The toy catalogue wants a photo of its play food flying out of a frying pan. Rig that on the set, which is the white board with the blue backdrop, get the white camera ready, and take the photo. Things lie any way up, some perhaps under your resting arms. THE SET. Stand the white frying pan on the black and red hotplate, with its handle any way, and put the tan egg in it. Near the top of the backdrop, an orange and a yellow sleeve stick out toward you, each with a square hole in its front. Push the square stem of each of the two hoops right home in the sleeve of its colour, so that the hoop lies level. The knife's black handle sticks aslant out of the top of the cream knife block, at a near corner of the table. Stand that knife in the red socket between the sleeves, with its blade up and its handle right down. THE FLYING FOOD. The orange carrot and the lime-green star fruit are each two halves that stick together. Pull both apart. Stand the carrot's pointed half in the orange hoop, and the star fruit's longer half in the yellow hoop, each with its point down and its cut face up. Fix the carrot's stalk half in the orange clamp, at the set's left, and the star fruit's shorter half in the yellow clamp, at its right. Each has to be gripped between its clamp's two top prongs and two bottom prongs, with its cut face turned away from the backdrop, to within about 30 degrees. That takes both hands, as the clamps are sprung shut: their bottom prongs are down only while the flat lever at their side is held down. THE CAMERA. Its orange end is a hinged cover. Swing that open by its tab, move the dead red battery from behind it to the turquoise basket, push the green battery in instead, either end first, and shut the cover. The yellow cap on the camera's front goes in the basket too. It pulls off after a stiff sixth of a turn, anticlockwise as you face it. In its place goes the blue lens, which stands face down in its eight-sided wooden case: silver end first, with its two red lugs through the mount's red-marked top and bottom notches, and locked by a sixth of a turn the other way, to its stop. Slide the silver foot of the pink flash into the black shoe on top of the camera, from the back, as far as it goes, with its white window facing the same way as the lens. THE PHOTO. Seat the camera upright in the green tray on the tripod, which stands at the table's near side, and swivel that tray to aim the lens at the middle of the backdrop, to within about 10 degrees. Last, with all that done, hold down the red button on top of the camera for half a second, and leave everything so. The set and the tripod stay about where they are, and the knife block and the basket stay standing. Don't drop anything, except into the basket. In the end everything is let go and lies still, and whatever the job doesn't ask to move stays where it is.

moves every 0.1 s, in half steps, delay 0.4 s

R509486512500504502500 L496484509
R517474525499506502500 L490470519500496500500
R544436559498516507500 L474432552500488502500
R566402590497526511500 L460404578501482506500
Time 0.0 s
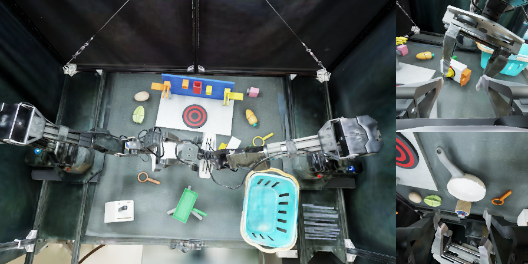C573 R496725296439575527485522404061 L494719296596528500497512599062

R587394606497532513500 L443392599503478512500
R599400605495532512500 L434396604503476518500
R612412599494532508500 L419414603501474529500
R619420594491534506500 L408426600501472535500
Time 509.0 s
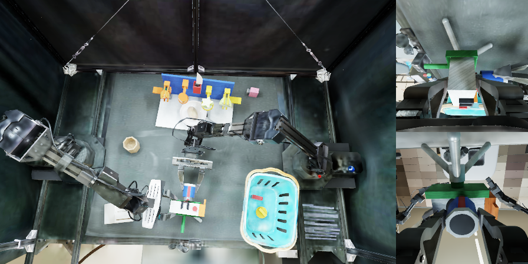C573 R496734262487499401599499487041 L485730248557582492485501401040

L496532516502494510490
L496532516502494510490
L496534516502494510490
L496534516502494510490
R501500506 L496536516502494510490
R501500512 L496534516502494510490
R503500518 L496536516502494510490
R502498522 L496536516502494510490
R499500521 L496536516502494510490
R498500517 L496536516502494510490
R497502511 L496534516502494510490
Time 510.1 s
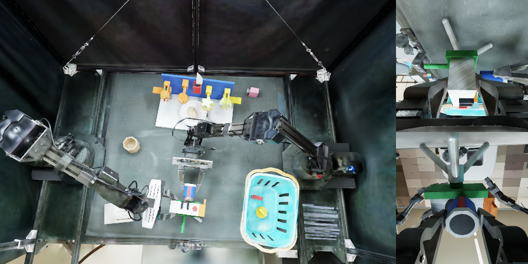C573 R496734262489499401599499489041 L485730248556582492485501401040

R498500509 L496534516502494510490
R498500509 L496536516502494510490
R498500507 L495534514502494510490
R498498507 L493534514502494510490
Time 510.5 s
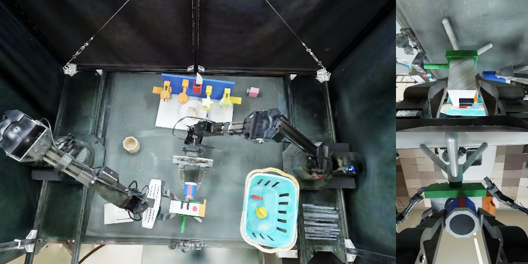C573 R497734263489499401599499489041 L485730248556582492485501401040

R498498507 L496534516502494510490
R498500507 L495534514502494510490
R498500509 L496534516502494510490
R498500507 L493534514502494510490
R498500507 L496534516502494510490
R498498507 L496534516502494510490
R498498507 L496536516502494510490
R498500507 L496534516502494510490
R500500506 L496536516502494510490
R500500506 L496536516502494510490
R498500507 L496536516502494510490
R498498507 L496536516502494510490
R498498507 L496536516502494510490
R498500509 L496536516502494510490
R498498509 L496536516502494510490
R498498507 L496536516502494510490
R498500507 L496536516502494510490
R498500507 L496536516502494510490
R498498509500510502490 L496536516502494510490
R500496508500516502490 L496536516502494510490
R502490510500528500490 L496538516502494510490
R503480512499536502490 L496536516502494510490
R502478510501540504490 L496538516502494510490
R502480510500540502490 L496538516502494510490
R504480509500540502490 L496538516502494510490
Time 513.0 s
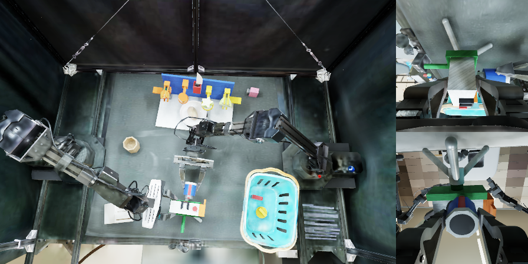C573 R497735263481498402598497481041 L485730248556582492485501401040

R505480511500540502490 L496538516502494510490
R502482501500530502490 L496538516502494510490
R502486491500518500490 L496538516504494509490
R502492485500508500490 L496538516502494510490
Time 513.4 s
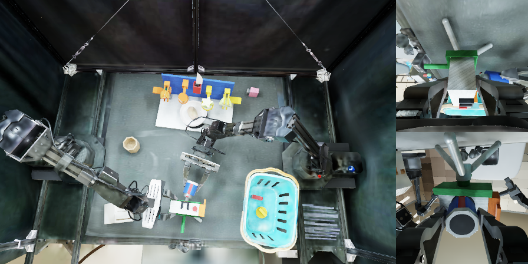C573 R497733264459498409591498459041 L485730248556582492485501401040

R504492483 L496540516502494510490
R503490489 L493540514502494510490
R505492495 L496540516502494510490
R507494494 L496540516504494509490
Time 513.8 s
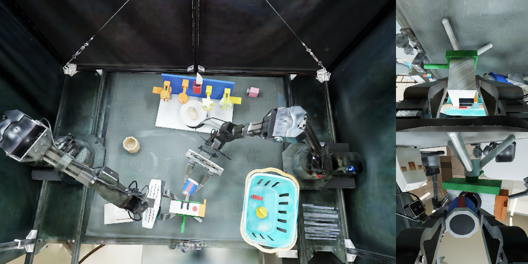C573 R497732264447498415585498447041 L485730248556582492485501401040

R505494497 L496542516502494510490
R505492497 L496542516502494510490
R505494497 L494544516502494510490
R505492497 L494544516502494510490
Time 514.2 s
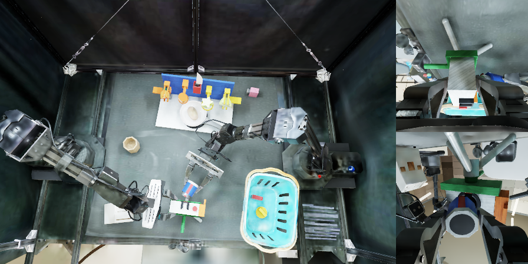C573 R496732264447498415585498447041 L485730248557582492485501401040

R505492497 L496540516502494510490
R505492497 L494540516504494509490
R505492497 L496538516504494509490
R505492497 L496538516502494510490
R503496497 L496538516502496510490
R501496496 L496540516502494510490
L496538516502494510490
L496538516502494510490
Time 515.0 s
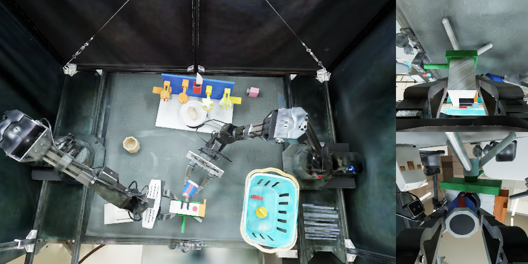C573 R497731264447498415585499447041 L485730248557582492485501401040

L496534516502494510490
L496534516502494510490
L496532516502494510490
R501500498 L496532516502494510490
L496532516502494510490
L496534516502494510490
R500500500 L495532514502494510490
R502500500 L496534516502494510490
R504500499 L496534516502494510490
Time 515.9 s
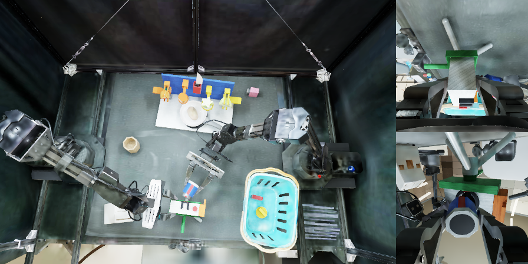C573 R497731263447498415585499447041 L485730248557582492485501401040

R507500496 L496534516502494510490
R507502496 L496534516502494510490
R507500496 L496534516502494510490
R507500496 L496532516502494510490
R508500498 L496532516502494510490
R508500498 L496532516502494510490
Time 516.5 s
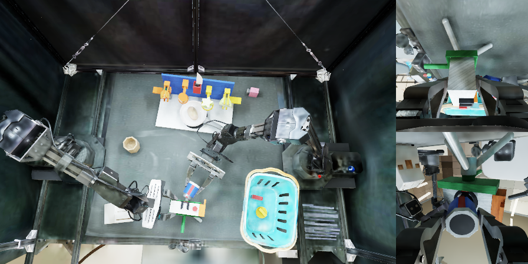C573 R498731262447498415585499447041 L485730248557582492485501401040

R508500498 L496532516502494510490
R507500496 L495532514502494510490
R503498497498490500490 L494534516502494510490
R500498498500482500490 L493534514502494510490
